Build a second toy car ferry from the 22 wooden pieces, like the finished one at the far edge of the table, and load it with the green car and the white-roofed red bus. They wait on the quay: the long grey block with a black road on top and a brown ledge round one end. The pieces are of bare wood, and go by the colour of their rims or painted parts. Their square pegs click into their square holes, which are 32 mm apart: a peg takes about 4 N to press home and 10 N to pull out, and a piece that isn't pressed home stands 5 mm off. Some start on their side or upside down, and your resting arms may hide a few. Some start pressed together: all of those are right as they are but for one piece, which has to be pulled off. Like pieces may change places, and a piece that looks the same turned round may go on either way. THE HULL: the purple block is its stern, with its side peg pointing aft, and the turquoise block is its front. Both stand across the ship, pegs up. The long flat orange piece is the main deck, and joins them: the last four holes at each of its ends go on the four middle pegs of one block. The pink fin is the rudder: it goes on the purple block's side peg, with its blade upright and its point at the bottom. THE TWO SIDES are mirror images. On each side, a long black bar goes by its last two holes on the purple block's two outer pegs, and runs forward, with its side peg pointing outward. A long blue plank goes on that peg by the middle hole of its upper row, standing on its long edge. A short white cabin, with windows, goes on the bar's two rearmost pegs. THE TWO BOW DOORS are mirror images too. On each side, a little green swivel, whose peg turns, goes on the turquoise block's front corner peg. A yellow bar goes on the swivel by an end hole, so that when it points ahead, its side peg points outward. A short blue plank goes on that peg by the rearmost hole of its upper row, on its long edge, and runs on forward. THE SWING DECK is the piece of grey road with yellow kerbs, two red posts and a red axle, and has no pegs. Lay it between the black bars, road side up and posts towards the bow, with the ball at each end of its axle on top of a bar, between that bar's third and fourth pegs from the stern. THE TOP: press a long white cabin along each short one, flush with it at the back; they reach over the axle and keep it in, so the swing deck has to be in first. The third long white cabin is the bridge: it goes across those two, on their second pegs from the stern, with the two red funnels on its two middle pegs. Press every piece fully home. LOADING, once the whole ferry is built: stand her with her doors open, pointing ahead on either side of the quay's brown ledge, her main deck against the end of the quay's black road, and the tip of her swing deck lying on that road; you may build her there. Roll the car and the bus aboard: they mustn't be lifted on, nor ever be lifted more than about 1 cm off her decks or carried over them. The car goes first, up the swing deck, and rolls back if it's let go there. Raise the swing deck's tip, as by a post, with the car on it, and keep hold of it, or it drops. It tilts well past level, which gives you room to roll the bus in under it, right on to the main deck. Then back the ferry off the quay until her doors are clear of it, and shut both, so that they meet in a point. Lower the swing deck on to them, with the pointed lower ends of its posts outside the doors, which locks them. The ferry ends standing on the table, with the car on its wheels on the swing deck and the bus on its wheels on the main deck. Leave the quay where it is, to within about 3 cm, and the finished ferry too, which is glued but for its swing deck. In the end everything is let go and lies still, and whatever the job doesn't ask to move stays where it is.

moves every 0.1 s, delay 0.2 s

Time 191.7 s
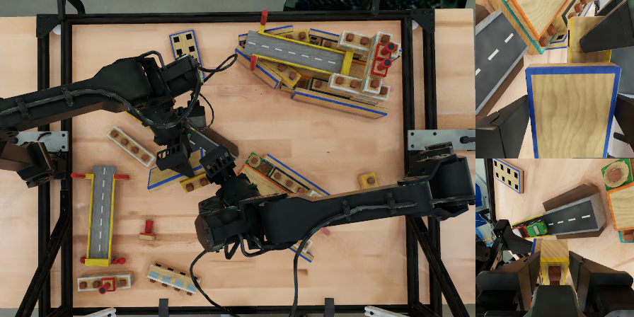C589 R492677249454578543538561430031 L480677250537560429513421440064

R498490509502503503490 L499505496
R498490508502502503490 L499505496
R498490507502502503490 L499504497
R500497501500500501490 L499500499
R501502495498498499490 L500498501
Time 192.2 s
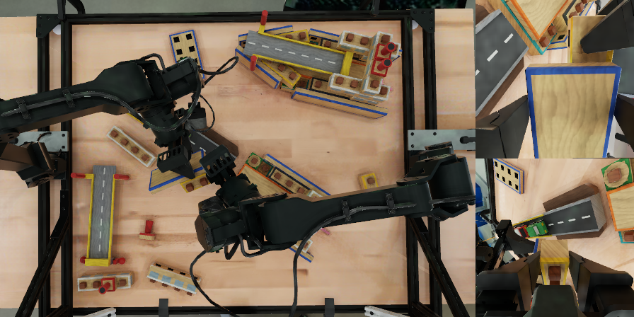C589 R492677249454578543538561430031 L481677249537560429513421440064

R501504493498498498490 L500498502500500500490
R501507490498497498490 L501498502
R501504494498498499490
R501502497
R501502498
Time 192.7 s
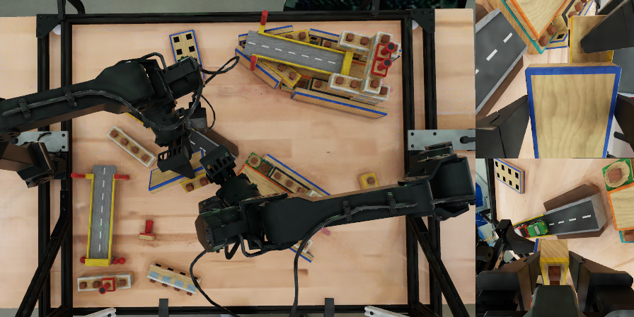C589 R492677249454578542538561430031 L481677249536560429513421440064

R501502497
R501503497
R501501497
R501502497
R500502497
R501502497
R501501497
R501502497
R499499500501500500490 L499500500
R499496503501501501490 L499501499
R499497502 L499501499500500500515
L500501499500500500515
L500501500500500501513
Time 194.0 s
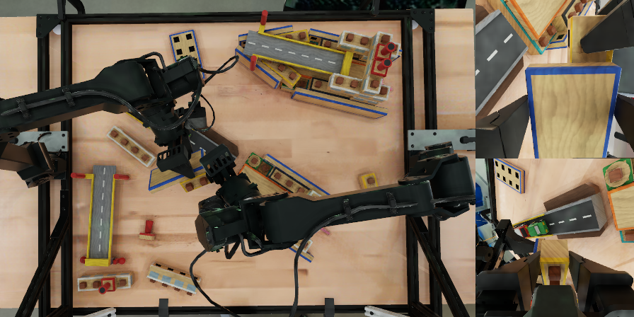C589 R492677249454578542538560430031 L481677249537560429513421440064

hold
hold
hold
hold
L495493509
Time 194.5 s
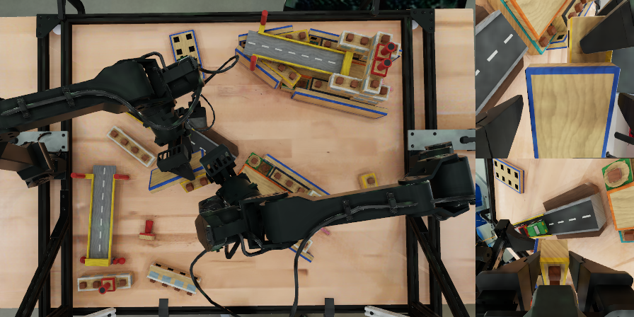C589 R493677249454578542538560430031 L481677250536560429513421440077

L490485519
L475487517506501499500
L463493509511502499500
R514496499 L454508499517504499500
R527492498 L448520492521505499500
R538495502495506502490 L451534489527505499500
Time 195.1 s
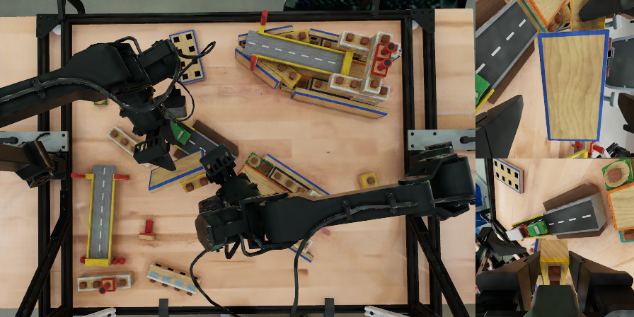C589 R494676249454578542538560430031 L467673255535569437511430430077

R543499504489513504490 L457540491532505500500
R533507505482522506490 L473541496535503498500
R519510505477527508490 L484538499535501494500
R509512505476529508490 L500525500533497486500
R506511504477529507490 L508516499530494481500
